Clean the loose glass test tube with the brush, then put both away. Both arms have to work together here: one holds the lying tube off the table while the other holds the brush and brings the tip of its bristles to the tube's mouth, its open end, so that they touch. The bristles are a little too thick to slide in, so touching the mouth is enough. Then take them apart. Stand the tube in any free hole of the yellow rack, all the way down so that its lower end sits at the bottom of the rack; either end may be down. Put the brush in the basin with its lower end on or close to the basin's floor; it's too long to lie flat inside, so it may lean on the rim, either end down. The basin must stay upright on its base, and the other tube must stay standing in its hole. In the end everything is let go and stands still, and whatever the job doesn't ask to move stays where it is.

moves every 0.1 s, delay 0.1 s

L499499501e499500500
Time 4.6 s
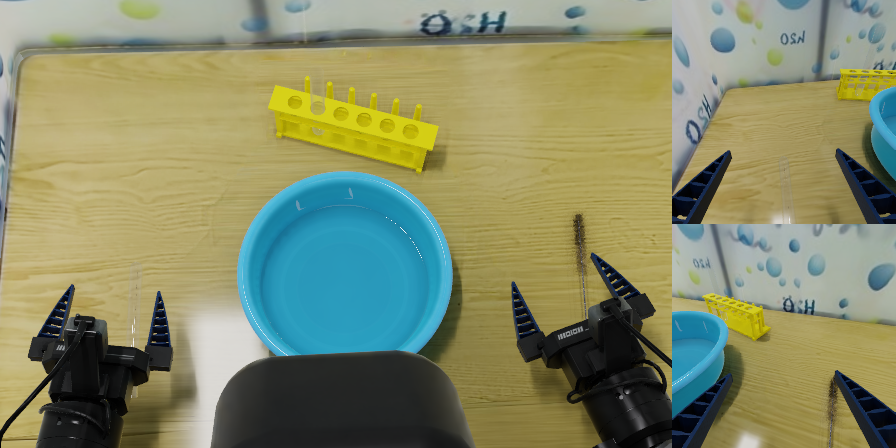C572 R570795328468528591594498534101e570750207 L437795322507527596600502492101e435748194

L496495503501498500500e497500501
L492489507503496500500e495501502
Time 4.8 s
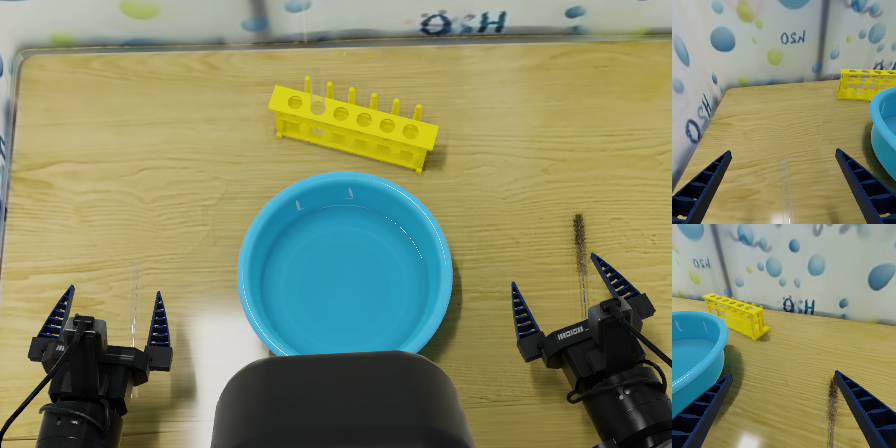C572 R570795328468528591594498534101e570750207 L436795322506527596600502493101e434748194

L491486510504495499500e492501504
L487484511504494499500e488501505
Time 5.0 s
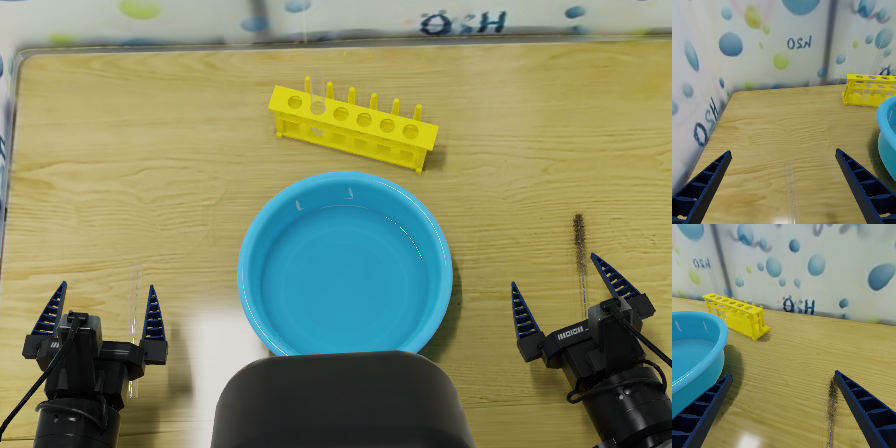C572 R570795328468528591594498534101e570750207 L434793323503525597600502496101e433748194

L485485510502493498500e484500506
L485488510501492499500e482500507
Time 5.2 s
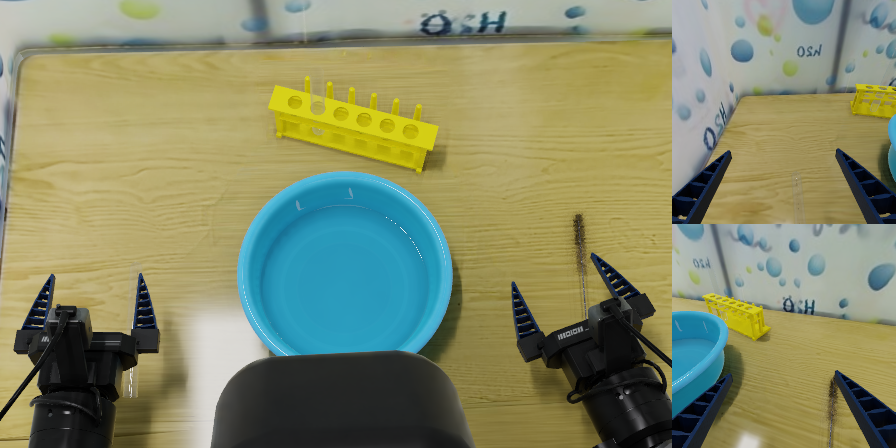C572 R570795328468528591594498534101e570750207 L431790325498523597600501502101e431749195

L487494508499492497500e484501508
L487499505496493497500e483500508
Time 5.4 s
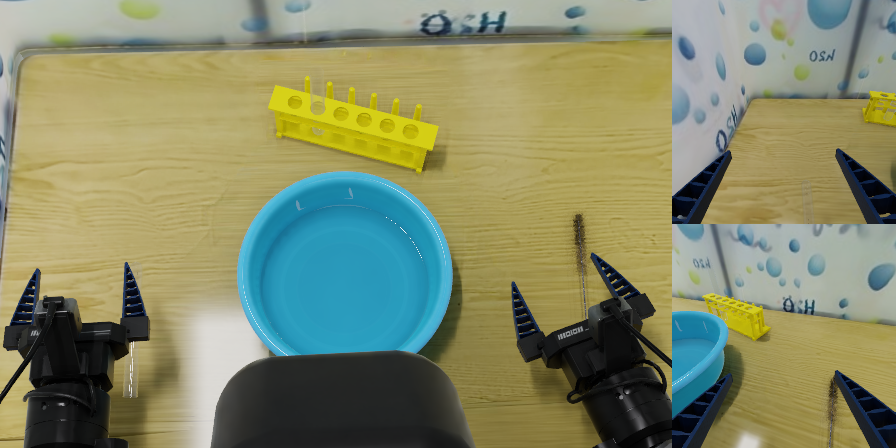C572 R570795328468528591594498534101e570750207 L426788327491524597599499510101e426749197

L489506502492494497500e481499509
L494513499489495497500e481499510
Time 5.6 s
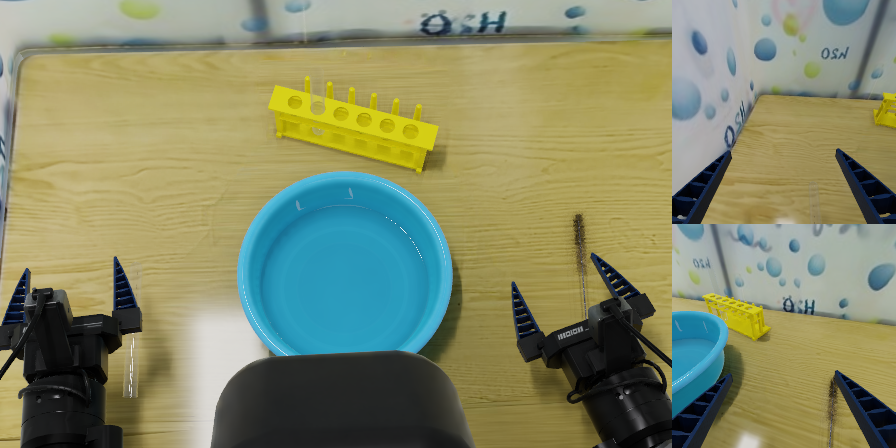C572 R570795328468528591594498534101e570750207 L424789328487528595599498514101e424749198

L500519495487496497500e482499511
L506523490485499497500e482498511
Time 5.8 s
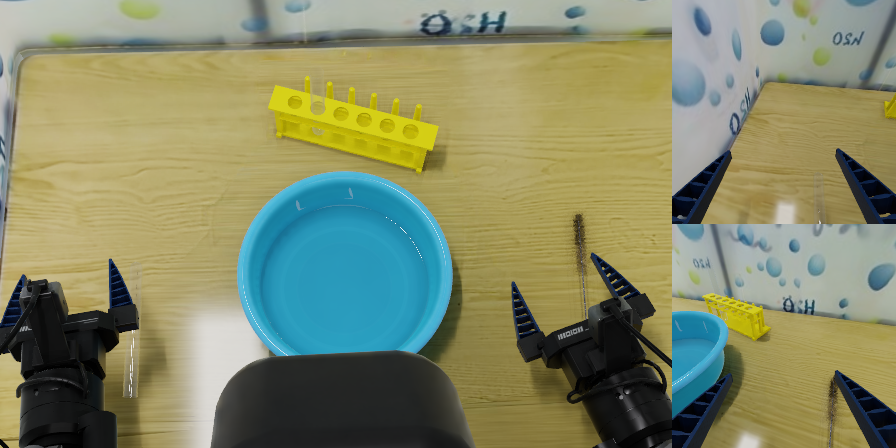C572 R570795328468528591594498534101e570750207 L423792327484537592598497518101e420748200

L511526486483502497500e482497510
L514528481481504498500e483497511
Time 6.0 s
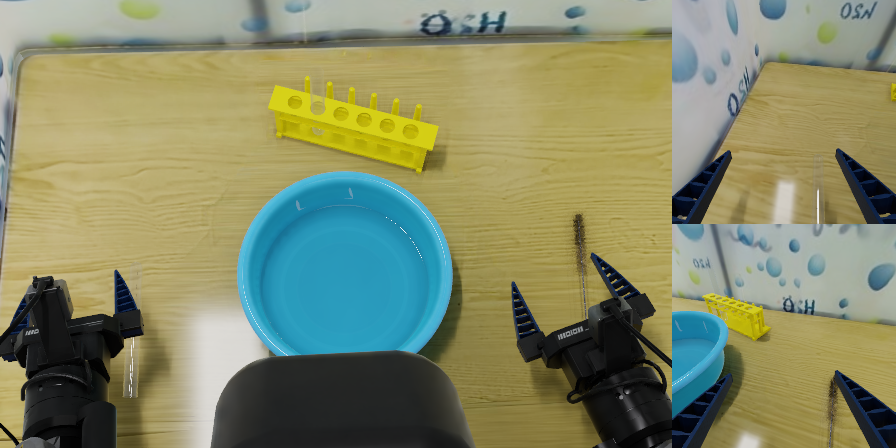C572 R570795328468528591594498534101e570750207 L425800323485551585598498519101e415748203

L518527478481505498500e484497511
L520525475482507498500e486497510
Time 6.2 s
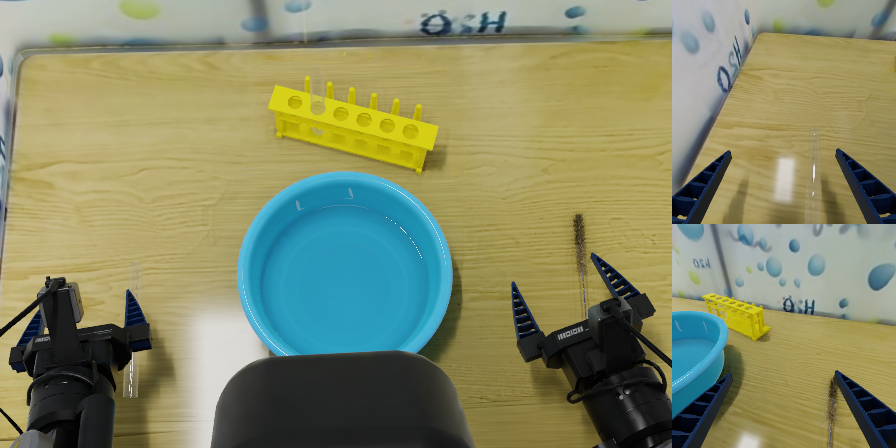C572 R570795328468528591594498534101e570750207 L428806318489563576599499516101e412747205

L519521474483508499500e487497508
L516517475485508499500e489497508
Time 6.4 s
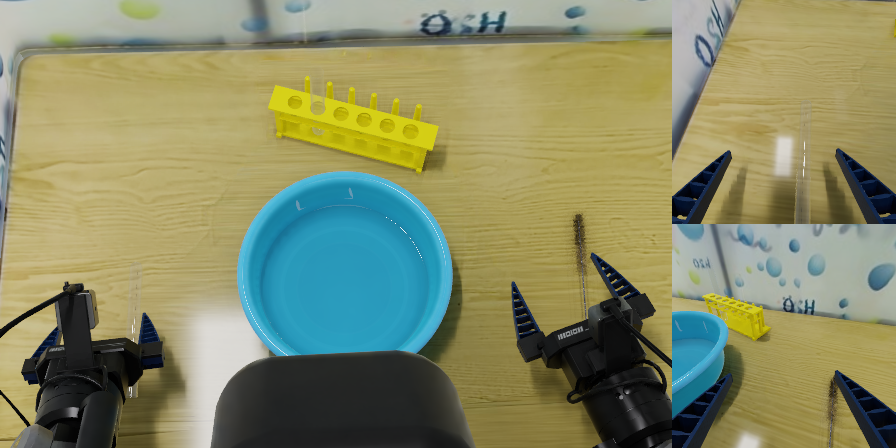C572 R570795328468528591594498534101e570750207 L432811312493573568599500510101e409746207

L515513479488507499500e491498507
L510509483491505500500e494498505
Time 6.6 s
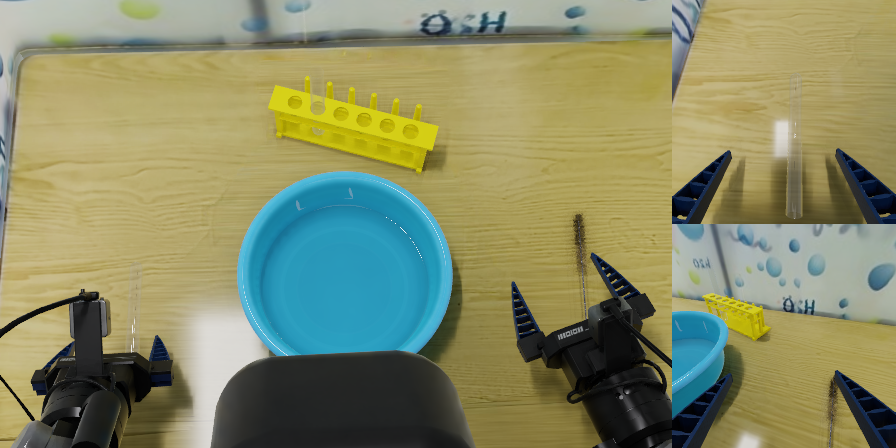C572 R570795328468528591594498534101e570750207 L434813308497578563600499506101e408746208

L507504490495504500500e496499503
L503501497e498500502
